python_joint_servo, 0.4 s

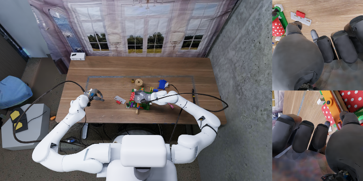R joints -10 -54 -55 -126 -64 40 31, 471 -8 167, 64 -12 -76, -24 -97 -5, 29, tips -66 -141 233, -62 -177 233, -26 -135 139, -12 -143 129, 5 -151 122. L joints 87 75 -25 -132 -11 42 -28, 449 291 181, -17 -41 -90, 82 45 -36, 27, tips -68 150 218, -68 185 218, -32 147 125, -13 153 117, 9 153 118. Camera -107 31 1335, 48 0 -88, 1 -100 1
right.servo_j([-0.174, -0.937, -0.953, -2.195, -1.125, 0.696, 0.543])
right.gripper.move(0.029)
right.move_thumb(-0.066, -0.141, 0.233)
right.move_index(-0.062, -0.177, 0.233)
right.move_middle(-0.026, -0.135, 0.139)
right.move_ring(-0.012, -0.143, 0.129)
right.move_little(0.005, -0.151, 0.122)
left.servo_j([1.512, 1.303, -0.443, -2.303, -0.194, 0.733, -0.491])
left.gripper.move(0.027)
left.move_thumb(-0.068, 0.150, 0.218)
left.move_index(-0.068, 0.185, 0.218)
left.move_middle(-0.032, 0.147, 0.125)
left.move_ring(-0.013, 0.153, 0.117)
left.move_little(0.009, 0.153, 0.118)

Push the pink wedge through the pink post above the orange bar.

right.servo_j([-0.528, -1.284, -0.758, -2.506, -0.996, 0.128, 0.515])
right.gripper.move(0.031)
right.move_ring(-0.012, -0.144, 0.129)
left.gripper.move(0.028)
left.move_index(-0.067, 0.184, 0.218)
